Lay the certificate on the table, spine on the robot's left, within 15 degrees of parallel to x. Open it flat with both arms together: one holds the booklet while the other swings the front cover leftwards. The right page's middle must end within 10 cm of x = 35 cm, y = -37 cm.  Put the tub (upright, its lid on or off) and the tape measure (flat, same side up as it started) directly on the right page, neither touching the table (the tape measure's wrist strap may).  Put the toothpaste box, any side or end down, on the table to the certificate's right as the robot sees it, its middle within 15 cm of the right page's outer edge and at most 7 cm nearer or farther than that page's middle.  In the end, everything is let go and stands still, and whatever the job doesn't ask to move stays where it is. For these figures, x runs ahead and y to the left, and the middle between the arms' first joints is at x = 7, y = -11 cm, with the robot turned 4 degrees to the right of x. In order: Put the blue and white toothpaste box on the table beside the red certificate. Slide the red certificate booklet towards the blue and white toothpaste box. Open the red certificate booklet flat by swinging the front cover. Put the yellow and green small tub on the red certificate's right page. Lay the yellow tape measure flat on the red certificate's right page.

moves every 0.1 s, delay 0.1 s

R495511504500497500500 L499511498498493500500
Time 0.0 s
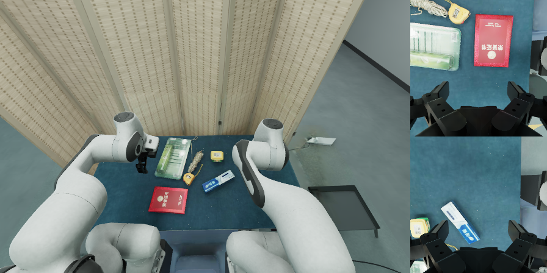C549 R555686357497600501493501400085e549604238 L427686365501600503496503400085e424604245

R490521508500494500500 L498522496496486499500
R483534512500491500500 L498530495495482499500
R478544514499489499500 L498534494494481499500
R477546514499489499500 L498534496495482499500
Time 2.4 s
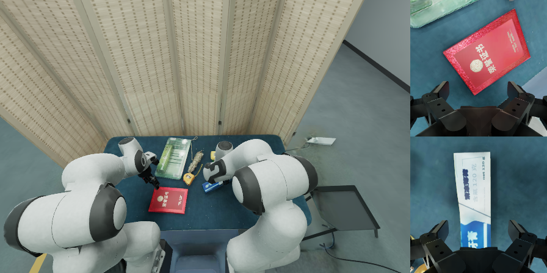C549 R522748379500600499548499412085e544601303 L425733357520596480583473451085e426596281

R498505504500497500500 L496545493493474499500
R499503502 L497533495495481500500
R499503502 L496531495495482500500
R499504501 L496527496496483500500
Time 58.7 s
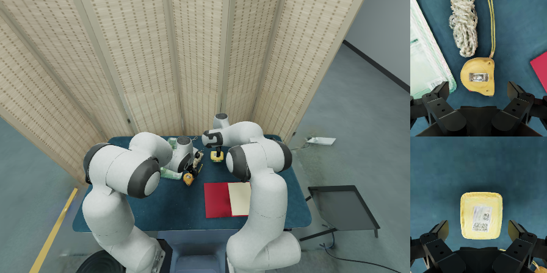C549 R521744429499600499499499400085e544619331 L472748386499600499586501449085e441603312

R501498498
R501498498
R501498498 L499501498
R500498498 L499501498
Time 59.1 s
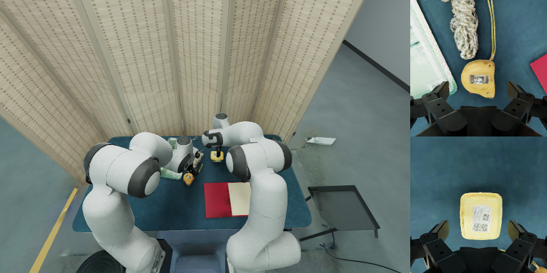C549 R521744429499600499499499400085e544619331 L472748387499600500586501449085e441603312

R500498498 L499501498
hold
hold
hold
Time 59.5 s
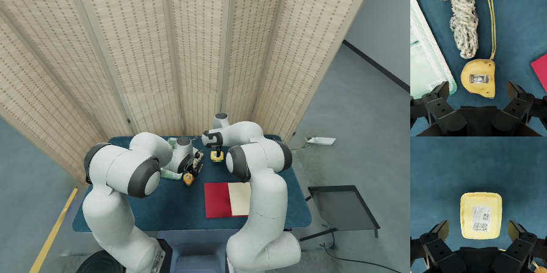C549 R521744428500600499499499400085e544619331 L472749386499600500586501450085e441604312

hold
R500506497 L500505499
R499512496 L500510498500501500500
R498516496 L500516498
R497520498 L501520498
R497521502 L501522499
R498522505 L502522500
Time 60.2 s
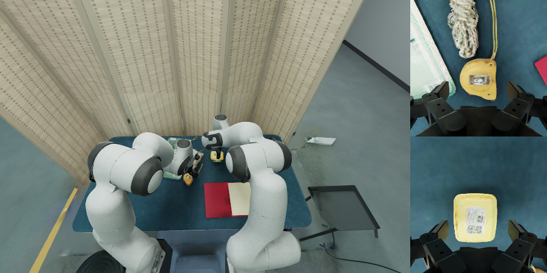C549 R521747426501600497499497400085e544619331 L471753386498600501586502449085e443605315

R498520507503500501500 L503519500
R498520508503500501500 L504516501
R498519508503500501500 L505513501
R498518508503500501500 L505510502
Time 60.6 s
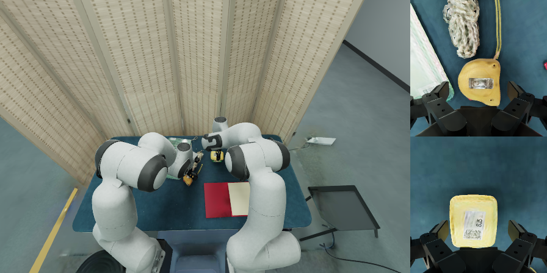C549 R521751425501600497499497400085e543621333 L470759385498600501586502449085e445607318

R497517508503500501500 L506509502
R497517508503500501500 L506509503
R497517508503500501500 L506509503
R498514508503500501500 L506507503
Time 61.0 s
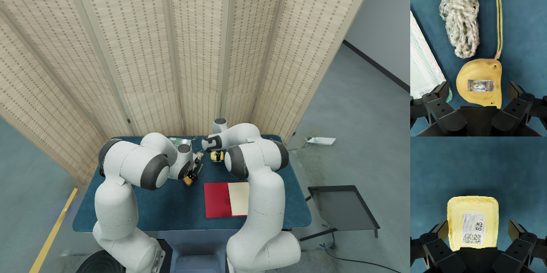C549 R521753425501600497499497400085e543622334 L470761385497600501586503449085e446608320

R498512508503500501500 L506505504
R498512507503500501500 L506503504
R498511507 L506501504
R498511507502500501460 L506501504499501498460
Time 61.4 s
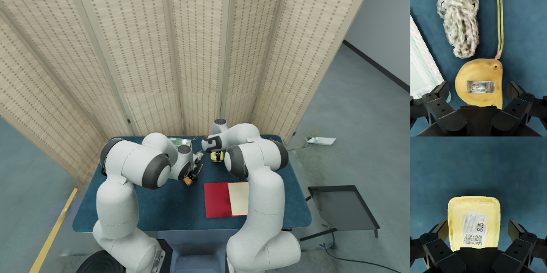C549 R521754426501600497499497400085e543622334 L470762385497600501586503449085e446609321

R498511506502500501460 L506501504499501498460
R498511505502500501460 L506501504499501498460
R498512503501500501460 L506501504499501498460
R498519501500500501460 L506501504499501498460
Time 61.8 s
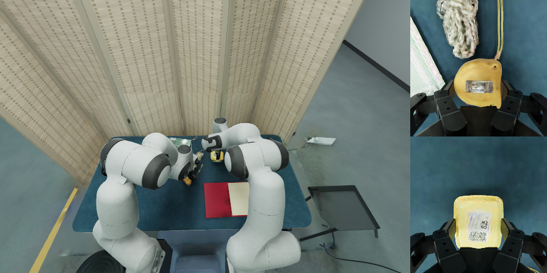C549 R521750428501600500499500400054e543621333 L470762385497600501586503449063e446609321

R498522498500500501460e501510509 L506501504499501498460
R498524498500500501460 L505501504499501498460
R500500500500500500500 L500500500500500500490
R500500500500500500510 L500500500
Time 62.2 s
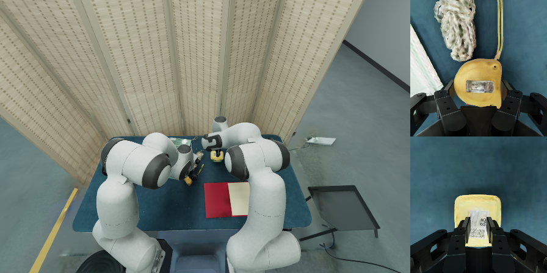C549 R521749427501600500499500400019e543620332 L471762385499600501586502448063e447609321

R500501500500500500519
R500501500500500500525
R500501500500500500516
R500501500500500500507
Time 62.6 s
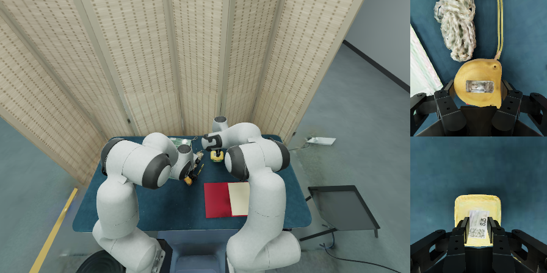C549 R521749428501600500499500400034e543620332 L471762385499600501586502448063e447609321

R500501500500500500540
R500502500500500500540
R500502500500500500540
R500502500500500500539
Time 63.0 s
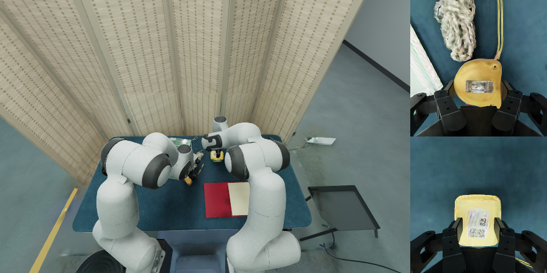C549 R521749428501600500499500400050e543620332 L471762385499600501586502448063e447609321

R500502500500500500530
R500502500500500500521
R500501500500500500512
hold
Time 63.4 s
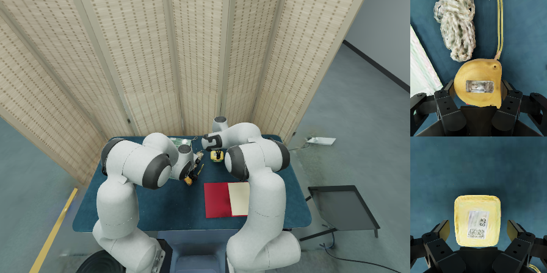C549 R521749427501600500499500400083e543620332 L472762385498600501586502448063e447609321

R499493500
R499484501
R499476501
R499470501
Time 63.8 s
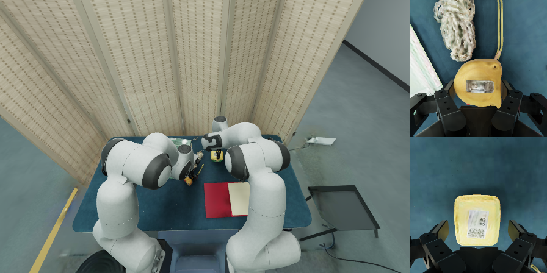C549 R521748427501600500499500400085e543620332 L472762385498600501586502449063e447609321

R499475500
R499484500
R498492499
R498498499
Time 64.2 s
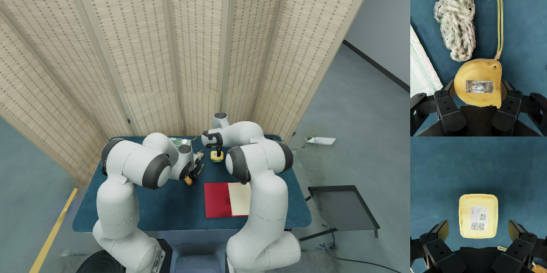C549 R522741428502600500499500400085e543617329 L472762385498600501586502449063e447609321

R497500499
R497500499
R497500499
R497500499
R498500499
R498500499
R498499500
R498499500
R498499500
R498499500
R498499500
R498499500
R498499500
R498499500
R498499500
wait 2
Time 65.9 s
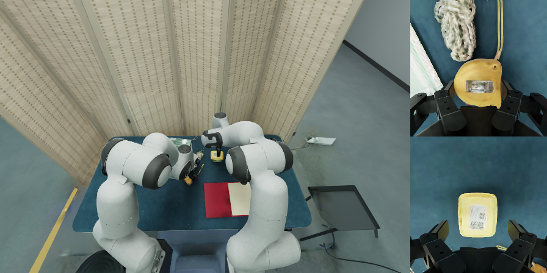C549 R521741427502600500499500400085e543617329 L471762385498600501586502449063e447609321

hold
hold
hold
hold
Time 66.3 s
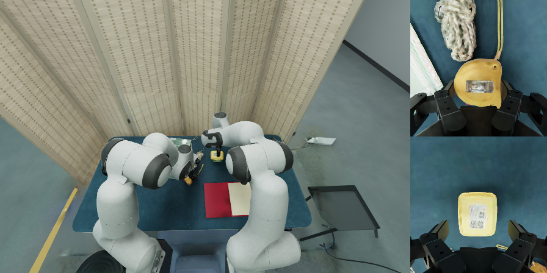C549 R521741427501600500498500400085e544617329 L471762385498600501586502449063e447609321

R500506501
R499512501
R498518502500499501500
R498524502
R498527504500499502500
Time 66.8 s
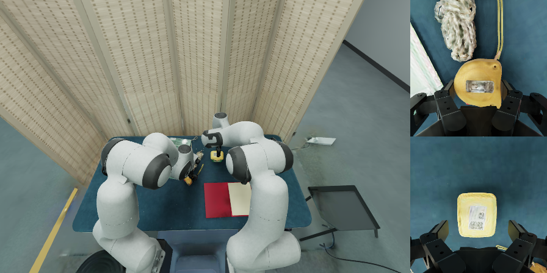C549 R521743427501600499498499400085e544617330 L471762385498600501586502449063e447609321

R498528506
R498527508502499502500
R498525510503499502500
R498520510503499501500
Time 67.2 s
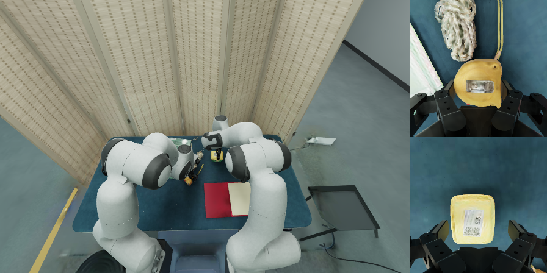C549 R521748426500600497498497400085e544619332 L471762385498600501586502449063e447609321

R497518510503499501500
R497517510503498501500
R498517510503498501500
R498517510503499501500
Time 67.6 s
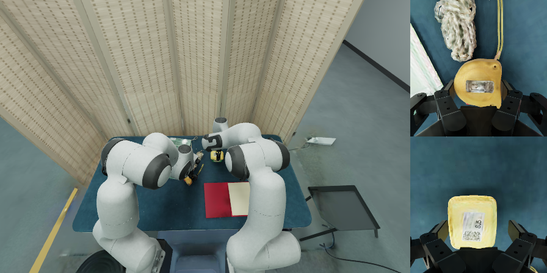C549 R521751426500600497498497400085e544621333 L471762385498600501586502449063e447609321

R498518510503499501500
R498518510503499501500
R499515510503499501500
R499513509
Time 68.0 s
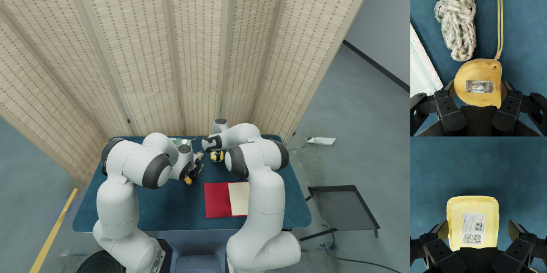C549 R521753426500600497498497400085e544622334 L471762385498600501586502449063e447609321

R499512508
R499512508
R499512508502499500460
R499510506502499500460
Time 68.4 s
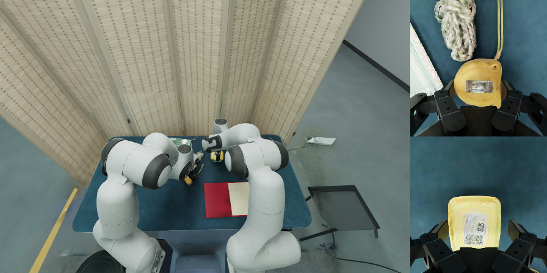C549 R521754427499600498498498400083e544623335 L471762385498600501586502449063e447609321

R499508506502499500460
R499506505502499500460
R499506505502499500460
R499506505502499500460
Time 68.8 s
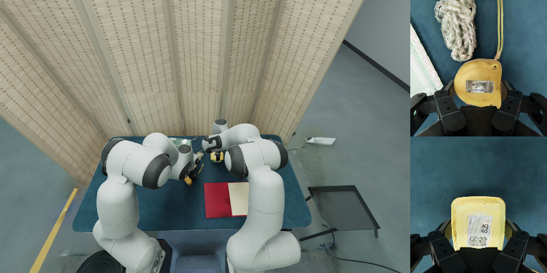C549 R521755427499600498498498400072e544623335 L471762385498600501586502449063e447609321

R499506505
R499506505
R499506505
R499506504
R500506504
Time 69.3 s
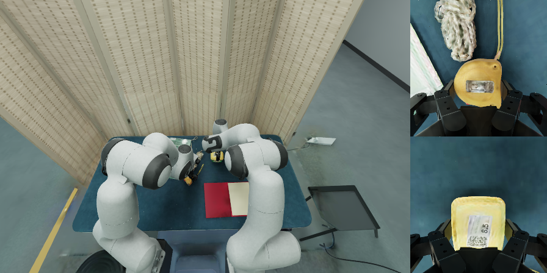C549 R520755427499600499499499400072e544623335 L471762385498600501586502449063e447609321

R500506503
R500507503
R500507503
R500507503
R500507503
R500507503
R500507503
R500496503 L500489500
R500486503 L500477500
R502471499 L502463498
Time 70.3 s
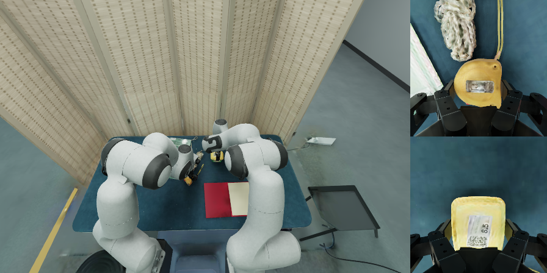C549 R520755428499600499499499400072e544623335 L471762385498600500586502448063e446608319

R504457494 L504450499
R512458479 L506453497
R519464462 L508462494
R523474449 L508473490502499499490
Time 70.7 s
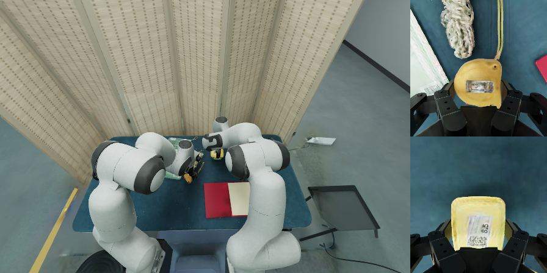C549 R522748428499600502499502400071e545619331 L473751385498600499585502447063e443605314

R525482441 L508483486
R525485440 L508488485501500499490
R524486441 L509489485
R524486442 L510489486
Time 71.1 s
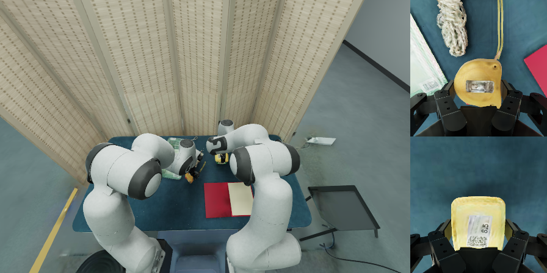C549 R530747415499600499499499400071e547613324 L475750382497600499584502446063e442603311

R524486443 L511489486
R524486443 L512488486
R524486443 L512488485502500498490
R524486443 L512488485
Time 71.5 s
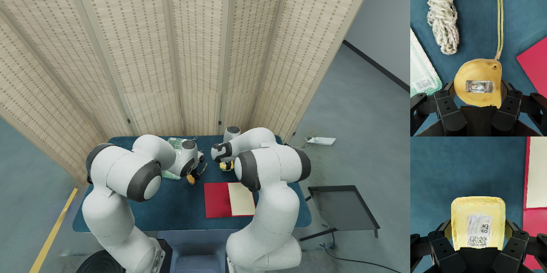C549 R536747403499600499500499400071e549608317 L478749380498600499584501446063e443603310

R524486444 L512489485
R524486444 L512489486
R524487445 L512489486
R525487445 L512489486
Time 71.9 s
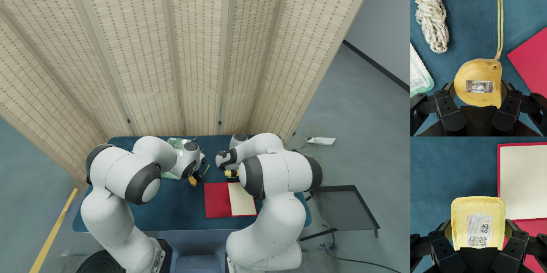C549 R544746388499600498500498400071e550603307 L481749377498600499584501445063e443602309

R525488445 L512489486502500499490
R526489445 L513489485
R522490451 L511489486
R517497461 L512488485
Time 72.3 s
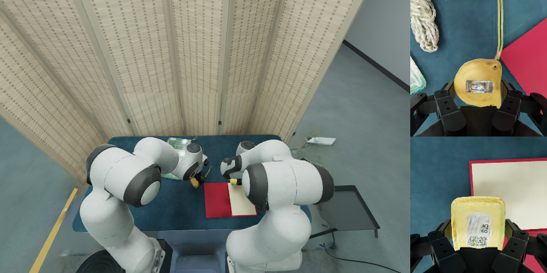C549 R551746375499600498500498400071e551600299 L484749374498600499583501444063e443602307

R513505469 L513488484
R508511479 L515488482502500498490
R505515486 L516488481
R503515491 L516488481
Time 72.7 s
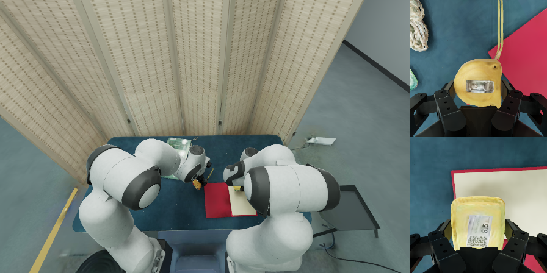C549 R554749369499600499500499400071e552599297 L488748370498600499582501443063e444602306

R503515494 L516488481
R503510495 L515488481502500498490
R503505496 L515488481
R504500497 L515488481
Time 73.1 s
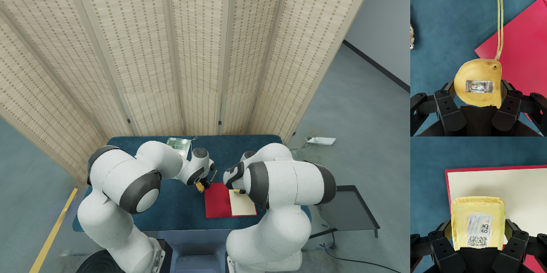C549 R554753368499600500500500400072e552600301 L493748366498600499582501442063e445601304

R504499497 L515488481502500499490
R504499497500500499514 L515489481
R504500497500500499513 L515489482
R504500497500500500513 L515489482501500498490
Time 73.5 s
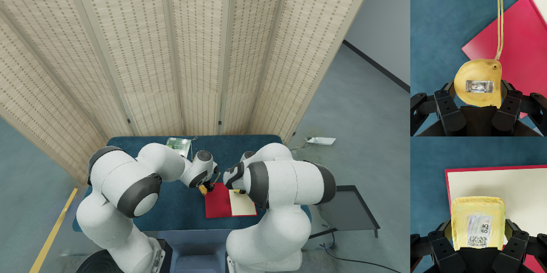C549 R554753368499600500500500400077e552600301 L498747362498600499581501441063e445601303

R504500497500500500508 L515489483
R504489496 L516488484
R504477496 L517488484501499498490
R506463496 L517489485
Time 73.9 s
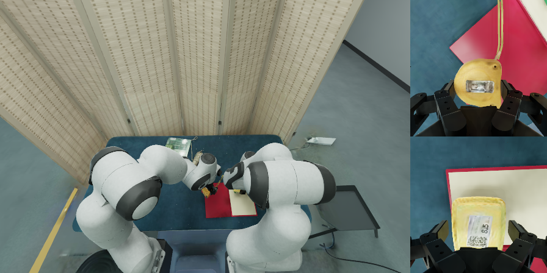C549 R554753369499600500500500400085e552599299 L502747358498600499580501440063e446601302

R509451494 L517489487
R511445492 L516489489501499498490
R524454490 L516489490
R535466489 L518489491
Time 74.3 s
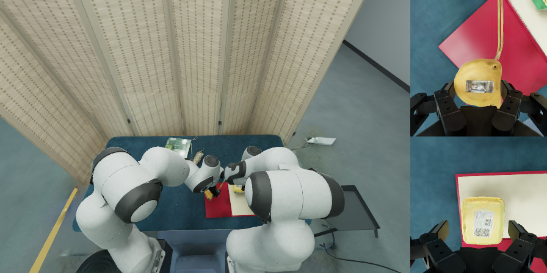C549 R557741371499600501500501400085e552597290 L506746354498600499580501439063e447601301

R545478488 L519489491
R535488488497501500500 L516490493
R536492489497501500500 L524491491
R537492490496500500500 L532491489
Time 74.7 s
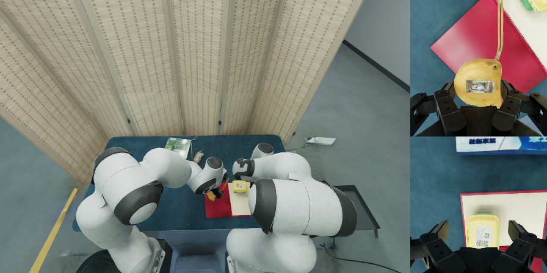C549 R568737371499600502499502400085e553596284 L509746353498600499579501439063e447601300

R543492491496499500500 L541492486
R535493491496499500500 L535494489
R537495492497499500500 L539497490
R539496492496499500500 L543498492
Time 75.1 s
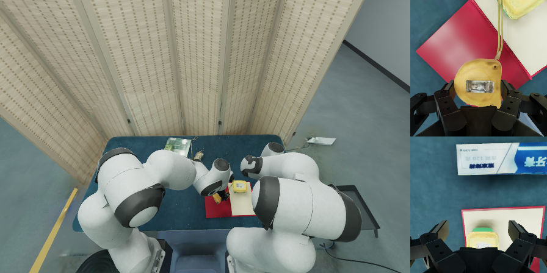C549 R578735370499600503499503400085e554596284 L518744349499600499580500439063e450602300

R544496492496499500500 L549499492
R536496493496499499500 L542499494
R538496493496499499500 L544499494
R539496493496499500500 L546499493
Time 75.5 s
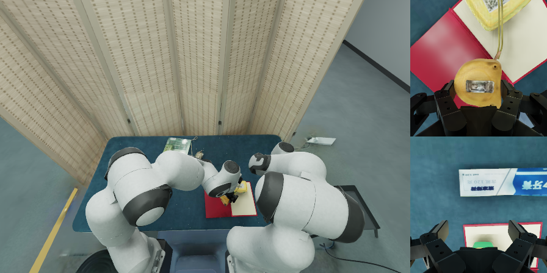C549 R591734371499600503499503400085e557597286 L530744346499600499580500439063e455604302

R544496493496499500500 L551499492
R536496492496499500500 L543499494
R537497493496500501500 L544500493
R538496493496499501500 L544501493
